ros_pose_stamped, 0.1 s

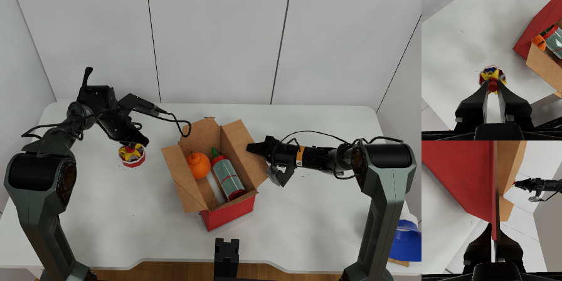R 395 -95 137, 38 88 -28, -17 37 92, 3. L 389 245 169, 20 -11 -97, -49 -87 0, 16. Camera -235 9 980, 62 1 -79, 2 -100 0
right_pose: {position: {x: 0.3954, y: -0.0945, z: 0.1374}, orientation: {x: 0.042, y: 0.800, z: 0.562, w: 0.206}}
right_gripper: {position: 0.0026}
left_pose: {position: {x: 0.3887, y: 0.2452, z: 0.1688}, orientation: {x: 0.961, y: -0.250, z: 0.113, w: 0.030}}
left_gripper: {position: 0.0163}

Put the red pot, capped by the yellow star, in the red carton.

right_pose: {position: {x: 0.3955, y: -0.0945, z: 0.1374}, orientation: {x: 0.042, y: 0.800, z: 0.562, w: 0.207}}
right_gripper: {position: 0.0000}
left_pose: {position: {x: 0.3598, y: 0.2235, z: 0.1802}, orientation: {x: 0.954, y: -0.274, z: 0.121, w: 0.034}}
left_gripper: {position: 0.0000}
